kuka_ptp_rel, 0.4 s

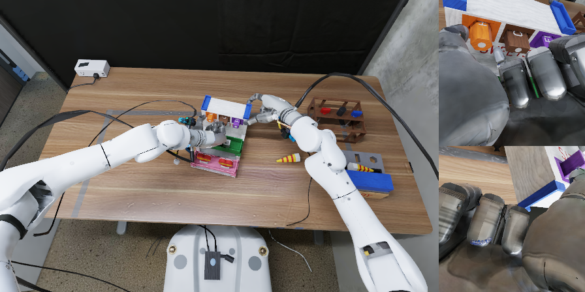R joints -34 -36 -26 -99 -22 -19 26, 653 -109 150, 10 49 -87, -98 21 1, 78, tips -73 -122 231, -72 -214 230, -28 -145 132, -7 -147 129, 13 -153 122. L joints -12 46 90 -102 143 -28 19, 644 33 127, 98 -17 -11, -20 -84 -50, 42, tips -70 142 219, -71 194 220, -33 152 123, -12 153 120, 8 159 113. Camera 157 1 848, 46 0 -89, 1 -100 0

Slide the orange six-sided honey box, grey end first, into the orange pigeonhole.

R: PTP_REL {A1 1.37, A2 -9.94, A3 2.16, A4 0.60, A5 3.05, A6 8.57, A7 11.93}
R: GRIP(73.8)
R: SET_index({index_x -0.3, index_y -0.9, index_z -0.2})
L: PTP_REL {A1 0.67, A2 4.32, A3 0.45, A4 -7.34, A5 -0.67, A6 -1.89, A7 -2.88}
L: GRIP(44.5)
